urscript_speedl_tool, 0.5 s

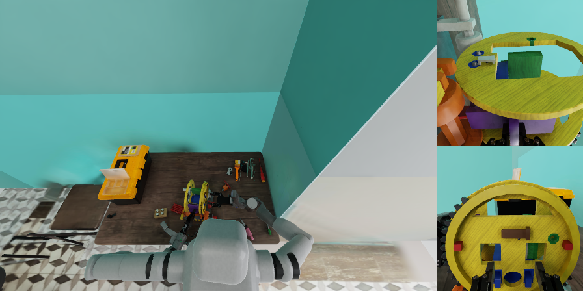R -63 1035 413, -99 -3 14, 14 0 99, 52. L -163 1050 338, 39 1 92, 1 -100 0, 10. Camera 1192, -1 77 64, 100 1 0

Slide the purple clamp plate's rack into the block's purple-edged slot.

speedl(in_tool([0.000, 0.000, 0.000, 0.00, 0.00, 0.00]), a=5) # right
rq_move(63) # right
speedl(in_tool([0.008, 0.000, 0.026, 0.00, 0.00, 0.00]), a=5) # left
rq_move(255) # left
